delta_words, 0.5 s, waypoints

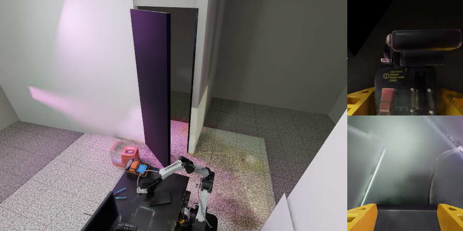R -210 1327 750, -35 93 -6, -18 0 98, 57. L 58 1499 667, -90 42 11, 13 2 99, 55. Camera 1519, 0 58 81, 100 0 0

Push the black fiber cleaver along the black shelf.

R open 1 L right 0 tipaway 0 open 17
